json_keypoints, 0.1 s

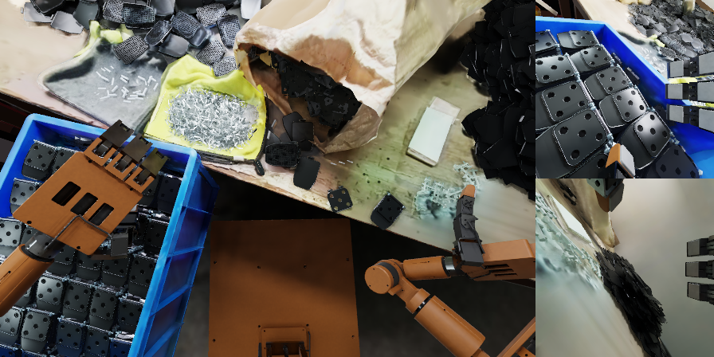R 319 -437 103, 93 -1 -38, 2 100 1, 114, tips -129 -30 147, -227 -162 111, -204 -195 108, -176 -221 95. L 345 361 93, 8 46 -88, 98 13 15, 85, tips -133 50 136, -177 146 125, -152 174 124, -125 198 113. Camera 271 62 636, 17 -1 -98, -2 -100 1
{"right": {"points": [208.1, -435.7, 148.3, 318.0, -504.3, 102.6, 320.3, -370.4, 103.3], "thumb": [-128.9, -30.0, 147.2], "index": [-226.7, -162.4, 110.6], "middle": [-204.2, -195.2, 107.7], "ring": [-176.4, -221.2, 95.0]}, "left": {"points": [336.1, 305.2, 198.7, 396.3, 367.7, 100.7, 293.8, 353.7, 84.6], "thumb": [-132.8, 49.6, 136.3], "index": [-177.1, 145.8, 125.4], "middle": [-152.5, 174.5, 124.3], "ring": [-124.5, 198.0, 112.9]}}

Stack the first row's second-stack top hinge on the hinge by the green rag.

{"right": {"points": [208.1, -435.7, 148.4, 318.1, -504.3, 102.6, 320.4, -370.3, 103.4], "index": [-226.3, -162.2, 110.9], "middle": [-203.9, -195.0, 108.0], "ring": [-176.3, -221.1, 95.2]}, "left": {"points": [339.6, 303.8, 191.7, 399.1, 366.3, 93.5, 297.4, 352.1, 77.8], "thumb": [-129.3, 49.9, 136.8], "index": [-177.8, 146.4, 125.1], "middle": [-151.3, 173.4, 124.3], "ring": [-124.8, 198.3, 112.8]}}
